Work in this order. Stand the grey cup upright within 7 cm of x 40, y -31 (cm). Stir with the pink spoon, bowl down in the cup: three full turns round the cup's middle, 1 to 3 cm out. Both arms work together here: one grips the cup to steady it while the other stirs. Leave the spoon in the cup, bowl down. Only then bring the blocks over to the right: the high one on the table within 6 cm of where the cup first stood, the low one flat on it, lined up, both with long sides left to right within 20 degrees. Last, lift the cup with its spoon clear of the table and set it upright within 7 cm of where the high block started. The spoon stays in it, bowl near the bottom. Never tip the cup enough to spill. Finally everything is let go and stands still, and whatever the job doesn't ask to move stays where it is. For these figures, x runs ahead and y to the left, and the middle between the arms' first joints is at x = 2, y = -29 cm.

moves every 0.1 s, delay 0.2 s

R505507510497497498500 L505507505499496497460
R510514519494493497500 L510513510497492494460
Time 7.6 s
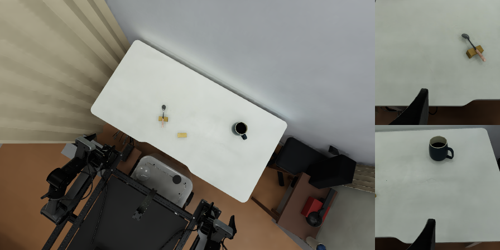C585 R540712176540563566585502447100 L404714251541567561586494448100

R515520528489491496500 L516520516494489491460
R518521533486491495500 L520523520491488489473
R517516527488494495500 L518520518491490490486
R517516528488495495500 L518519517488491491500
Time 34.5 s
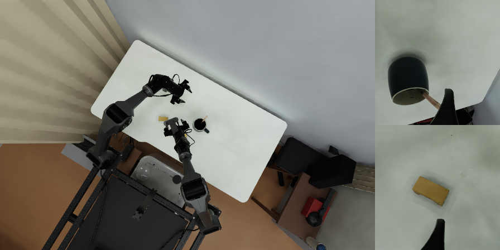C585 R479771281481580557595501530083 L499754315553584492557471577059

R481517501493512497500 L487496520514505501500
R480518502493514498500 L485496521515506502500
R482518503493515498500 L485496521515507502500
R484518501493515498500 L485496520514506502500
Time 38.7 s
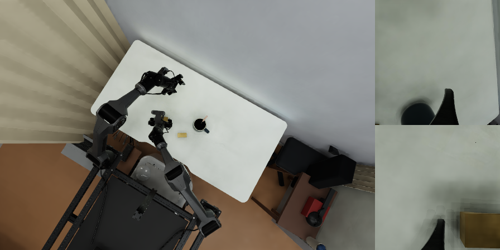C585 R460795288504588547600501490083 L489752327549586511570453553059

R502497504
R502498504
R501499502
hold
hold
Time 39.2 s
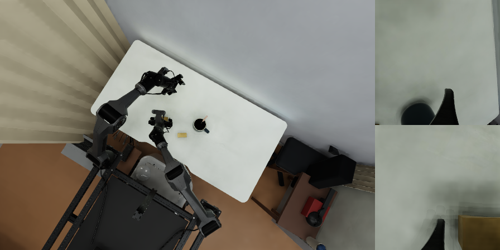C585 R461794289504588548599501489083 L489752327549586511570453553059

hold
R499500500500500500461
R499500500500500500461
R500500500500500500476
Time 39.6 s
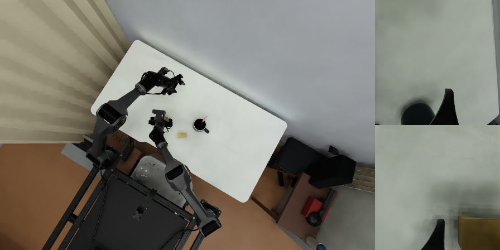C585 R461794289504588548599501489068 L489752327549586511570453553059

R500500500500499500487
R500500500500499500487
R500500500500500500487
R502486498
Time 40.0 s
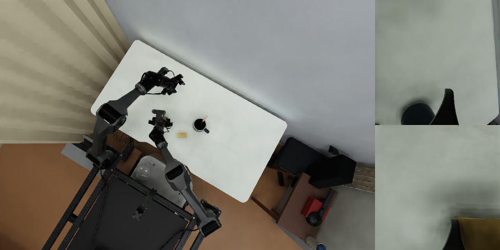C585 R461794289504588548599501490058 L489752327549586511570453553059

R505472497
R516467493498501499490
R526467492498501498490
R534471490497502497490
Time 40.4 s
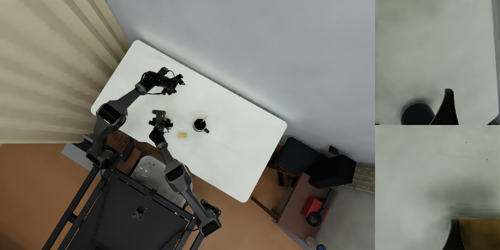C585 R464788287505589546599500489058 L489752327549586511570453553059

R527481493498502498490
R526482493499501499490
R528480491499501500490
R533477489499501499490
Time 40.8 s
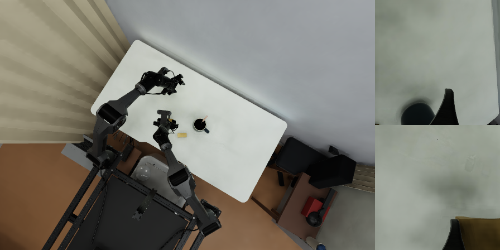C585 R474782283509590542599496486058 L489752327549586511570453553059

R525481494
R525481493501502500490
R528479491
R533477489501502500490
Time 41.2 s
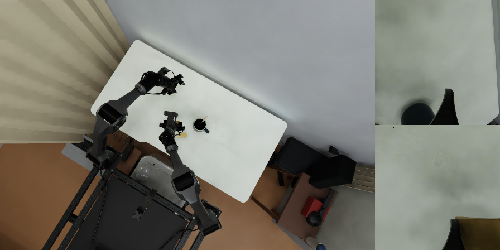C585 R483777280511591540599495484058 L489752327549586511570453553059

R526481494
R526481494502502500490
R528480492502502500490
R534477490503502500490
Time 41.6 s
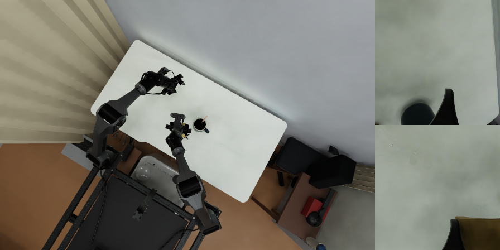C585 R494770276512591539598495480058 L489752327549586511570453553059

R526481493503502500490
R527484494503502500490
R531485493503503501490
R537484492503504501490
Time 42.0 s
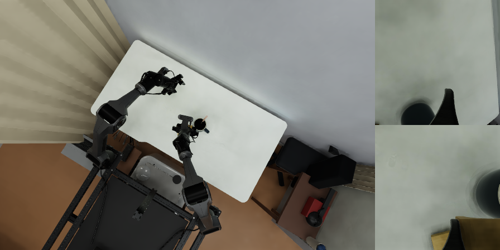C585 R502765273514591540597495477058 L489752327549586511570453553059

R529486495502503501490
R530491497502503500490
R533494497502504500490
R540496496502506501490
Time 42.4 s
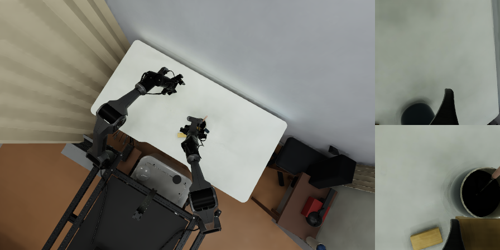C585 R515762270516590540596496471058 L489752327549586511570453553059

R531496498502504500490
R531501500502504500490
R532506502502504500490
R539509503502505500490
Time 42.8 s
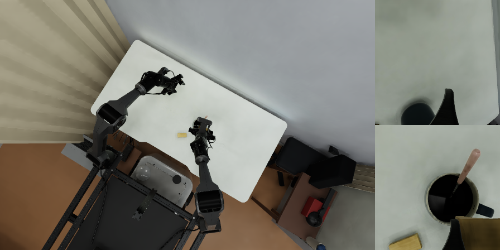C585 R526762269518590539593497464058 L489752327549586511570453553059

R530509502501504500490
R529514502500504500490
R530518504500504500490
R535520507500505500490
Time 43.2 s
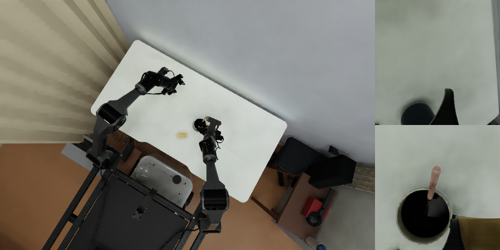C585 R536764270520590539591497458058 L489752327549586511570453553059

R528514508501503500490
R528513509502503500490
R530514510503503500490
R535517510503504500490
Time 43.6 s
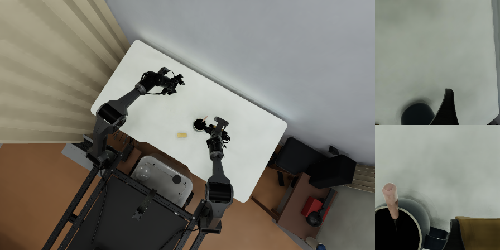C585 R547771270522591536588497453058 L489752327549586511570453553059

R527513508502503500490
R528513509503503500490
R531515510503503500490
R536517511504504500490
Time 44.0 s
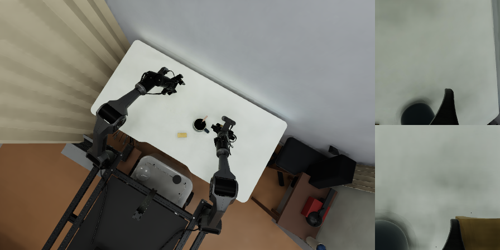C585 R557776272524590535585497448058 L489752327549586511570453553059

R528513508503503500490
R528513508503503500490
R529513510504502500490
R530514510504503500490
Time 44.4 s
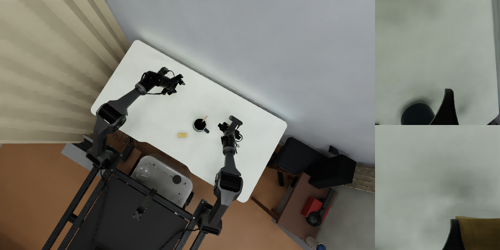C585 R567782273526590536583499444058 L489752327549586511570453553059

R526514508504503500490
R520513507504502500490
R515512507504501500490
R509507507503500499490
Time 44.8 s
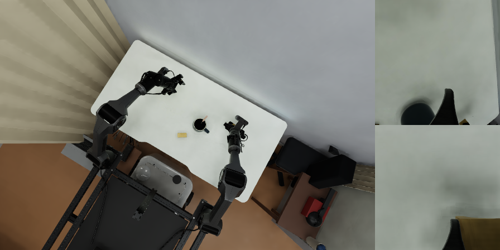C585 R576788275527589537581500441058 L489752327549586511570453553059

R505506506
R502506506
R501507505
R501507505
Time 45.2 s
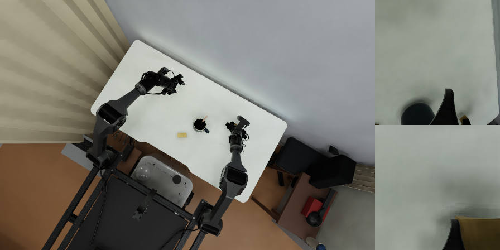C585 R579791275528588537580500440058 L489752327549586511570453553059

R500507505
R500507505
R500506505
R500503505
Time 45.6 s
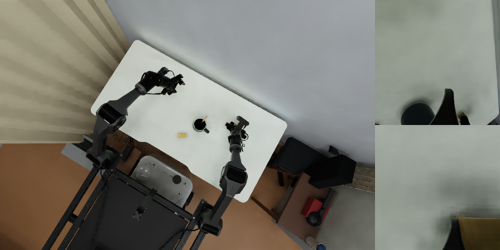C585 R579794275528588537580499440058 L489752327549586511570453553059

R499502503
R499502502
R499502502
R499502501
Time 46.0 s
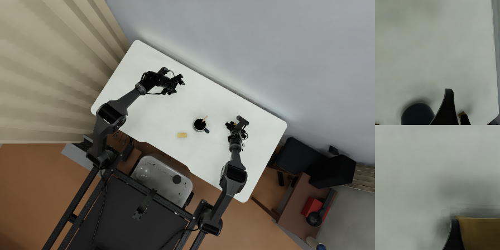C585 R579794276529588538580500440058 L489752327549586511570453553059

R499502502
R499502501
R499502500
hold
